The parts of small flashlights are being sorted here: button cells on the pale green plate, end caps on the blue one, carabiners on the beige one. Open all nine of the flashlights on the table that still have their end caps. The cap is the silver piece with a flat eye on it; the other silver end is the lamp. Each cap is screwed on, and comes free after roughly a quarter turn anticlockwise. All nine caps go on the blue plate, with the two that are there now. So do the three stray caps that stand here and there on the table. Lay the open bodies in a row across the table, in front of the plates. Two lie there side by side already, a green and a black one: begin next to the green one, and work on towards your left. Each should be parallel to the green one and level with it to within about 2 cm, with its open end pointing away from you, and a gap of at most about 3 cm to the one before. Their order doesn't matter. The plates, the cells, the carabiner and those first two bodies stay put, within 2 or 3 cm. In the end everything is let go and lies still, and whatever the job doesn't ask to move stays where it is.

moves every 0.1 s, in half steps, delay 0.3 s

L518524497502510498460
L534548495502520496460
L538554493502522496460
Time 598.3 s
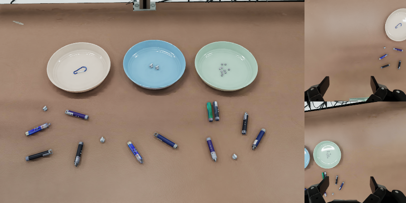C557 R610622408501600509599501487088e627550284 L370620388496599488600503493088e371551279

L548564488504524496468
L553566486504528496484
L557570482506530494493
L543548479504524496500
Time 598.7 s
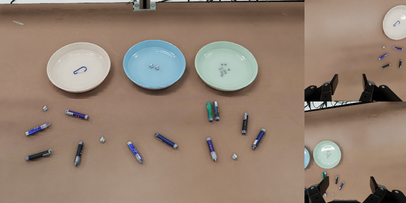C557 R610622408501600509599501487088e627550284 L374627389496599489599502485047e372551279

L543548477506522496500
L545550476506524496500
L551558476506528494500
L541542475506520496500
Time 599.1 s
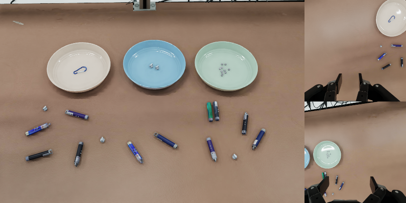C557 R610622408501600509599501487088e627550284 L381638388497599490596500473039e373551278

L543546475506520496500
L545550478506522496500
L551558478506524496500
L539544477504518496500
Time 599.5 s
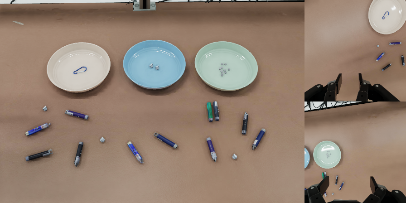C557 R610622408501600509599501487088e627550284 L387646387497600492593500463039e374551278

L541548479504518496500
L545554484504520496500
L553564486506522496500
L542550489504516496500
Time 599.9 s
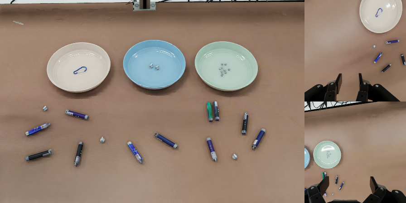C557 R610622408501600509599501487088e627550284 L394655385498600494589499455039e375551278

L544556490502516498500
L544562492502516498500
L550572492504518498500
L538556493504516498500
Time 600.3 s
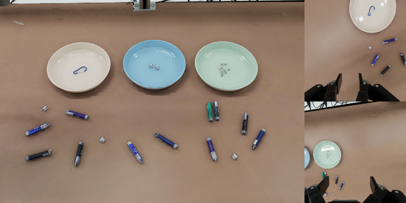C557 R610622408501600509599501487088e627550284 L400663384499600496585499447039e376551279

L540560493504516500500
L540560495504516500500
L546568494504516500500
L534554495504514502500
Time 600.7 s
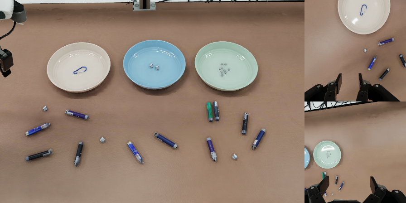C557 R610622408501600509599501487088e627550284 L407673382500600497581498442039e378553282

L536560495504514502500
L536564497504514502500
L540568495504512502500
L532556495504510502500
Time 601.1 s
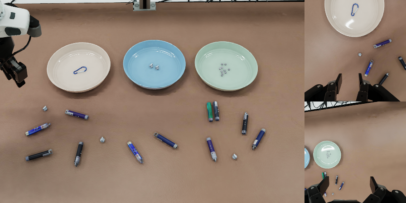C557 R610622408501600509599501487088e627550284 L415683381501600497578498437039e380556286

L524552497504508502500
L516546501504506502500
L512540500504504502500
L510536500504504502500
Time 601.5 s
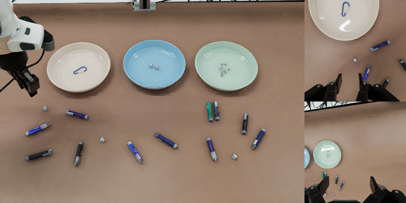C557 R610622408501600509599501487088e627550284 L420691380501600498574498433039e382558290

L508530500
L508524500
L508520500
L506518500504502504500
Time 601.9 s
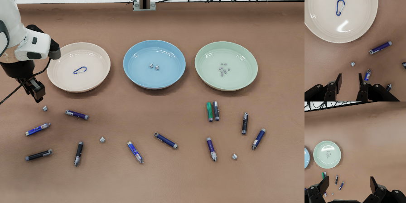C557 R610622408501600509599501487088e627550284 L421697380501600498573498432039e383561294

L506518500
L506518500
L506512502
L502508504
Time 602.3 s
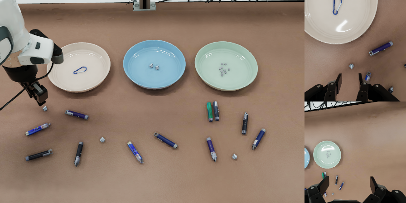C557 R610622408501600509599501487088e627550284 L422701380501600498572498431039e384562295

L500504504
L500500506
L500500506
L500500506
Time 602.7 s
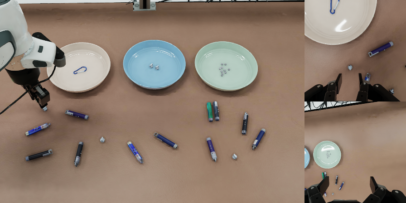C557 R610622408501600509599501487088e627550284 L423703379501600498572498430039e385563296

L500500506
L500500506
hold
hold
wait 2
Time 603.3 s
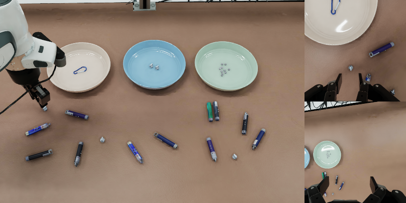C557 R610622408501600509599501487088e627550284 L423703380500600499572499431039e385563296

hold
hold
hold
hold
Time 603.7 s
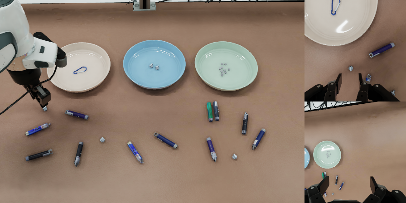C557 R610622408501600509599501487088e627550284 L423703380500600500572500431039e385563296

hold
L502504500
L502510502
L504516504
L504520504
L504522506
L504516506
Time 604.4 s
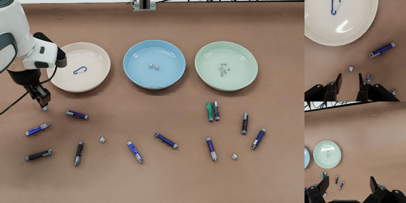C557 R610622408501600509599501487088e627550284 L423703380500600500572500430039e385563296

L504516508
L504516508
L504516508
L504514508
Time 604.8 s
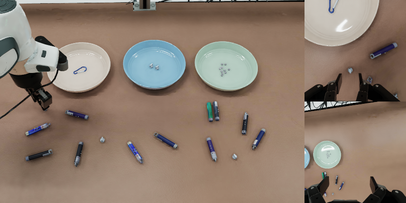C557 R610622408501600509599501487088e627550284 L424707380500600500572500430039e386565298

L504514508
L504514508
L502514508
L502514506
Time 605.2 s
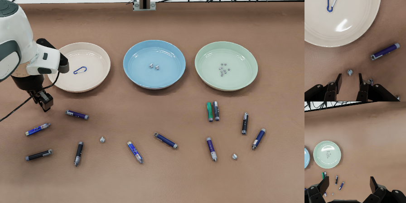C557 R610622408501600509599501487088e627550284 L424709380500600500572500430039e386566299

L502512506
L502508506
L502506508
L502506508
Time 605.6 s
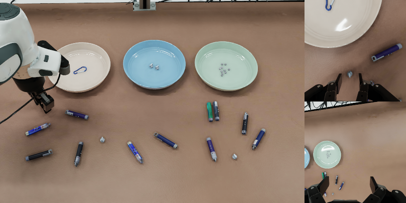C557 R610622408501600509599501487088e627550284 L424711380500600500572500430039e386567300

L502506508
L502506506
L504506506
L504506506
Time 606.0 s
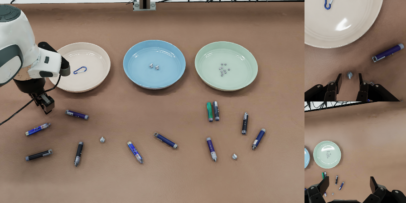C557 R610622408501600509599501487088e627550284 L424712380500600500572500430039e387568301

L502506506
L502506506
L502508506
L502508506
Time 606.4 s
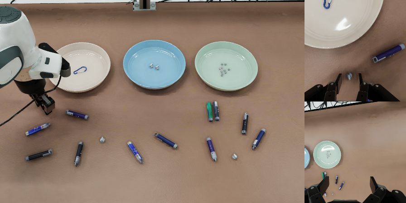C557 R610622408501600509599501487088e627550284 L424713380500600500572500430039e387568302

L502508506
L502506506
L502506508
L502506508
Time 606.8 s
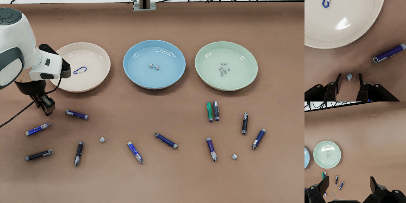C557 R610622408501600509599501487088e627550284 L424714380500600500572500430039e387569302

L502506508
L502506506
L502508506
L502510506
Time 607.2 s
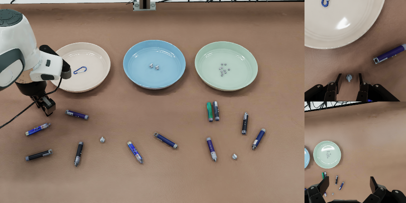C557 R610622408501600509599501487088e627550284 L424715380500600500572500430040e387569302

L500500500
hold
hold
hold
L500498502
L502494506
L502494506
L502494504
L502494504
L500496502
L500496502
L500496502
L500496502
L500496502
L500496502
L500496502
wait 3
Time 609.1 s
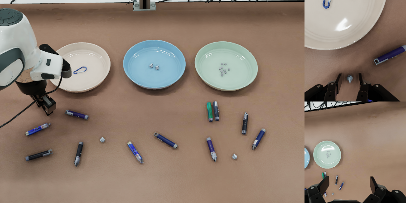C557 R610622408501600509599501487088e627550284 L424715381500600500572500431040e387569303

hold
hold
hold
hold
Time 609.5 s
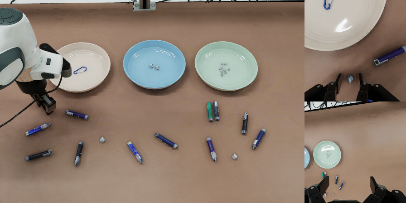C557 R610622408501600509599501487088e627550284 L424714381500600500572500431040e387569303

hold
L500498500500502498460
L500498500500502498460
L500498500500502498461
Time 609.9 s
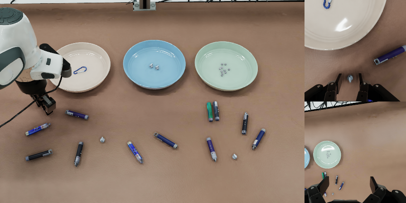C557 R610622408501600509599501487088e627550284 L424714381500600500572500431040e387569303

L500498500500502498477
L500498500500502498489
L502498500500502498489
L502498500500502498489
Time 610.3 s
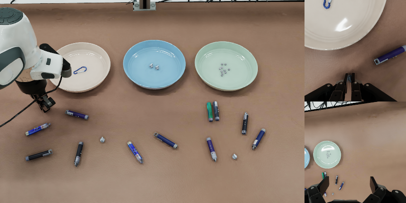C557 R610622408501600509599501487088e627550284 L424714381500600500572500431011e387569303

hold
L504498498
L504498498
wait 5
L502464500
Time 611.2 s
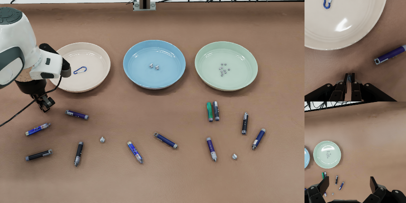C557 R610622408501600509599501487088e627550284 L424714381500600500572500430011e387569303

L502428500
L526394507502502496490
L548372512504506492490
L571392516506508488490
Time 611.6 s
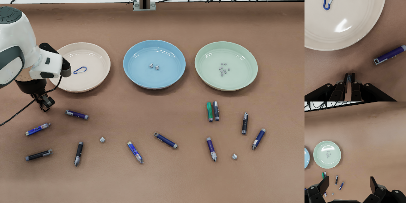C557 R610622408501600509599501487088e627550284 L424712382500600500571500430011e386568301

L583426517506508486490
L587460519506506486490
L566488514502504490490
L569500522502504490490
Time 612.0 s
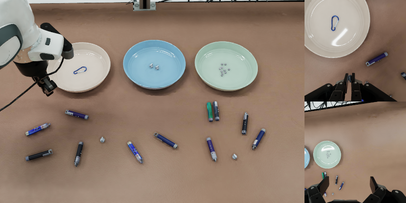C557 R610622408501600509599501487088e627550284 L431696385504600505569501427011e385563296

L581504531504504488490
L597508537506504486490
L583512533504504488490
L587514533504504488490
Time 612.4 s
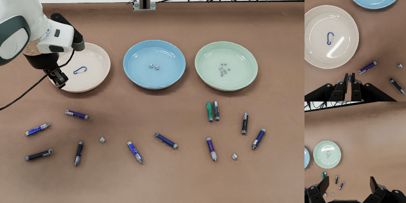C557 R610622408501600509599501487088e627550284 L442690387509599508566500425011e386563295

L591514537504502488490
L601512542506502486490
L583514533504502488490
L587516533504500488490
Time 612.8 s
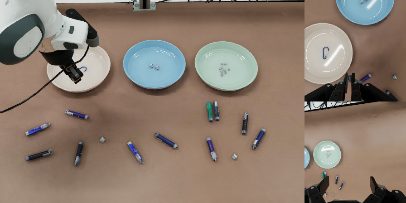C557 R610622408501600509599501487088e627550284 L452690390514598511563500422011e389565297

L591518535506500486490
L601516542506500486490
L583516533504500488490
L587520535504498488490
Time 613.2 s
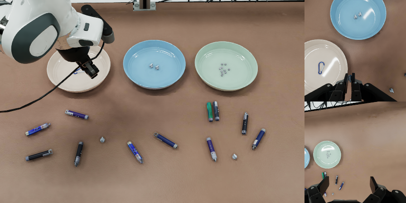C557 R610622408501600509599501487088e627550284 L463689394519597514561500421011e392569300

L591522537506498488490
L601522542506498486490
L585524533504498488490
L587530535506496488490
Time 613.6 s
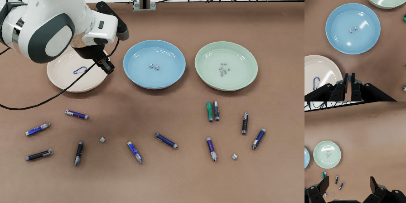C557 R610622408501600509599501487088e627550284 L475689399525595518558500419011e395574304

L591536537506496488490
L599538539508496488490
L581536533506496490490
L571554532506496490490
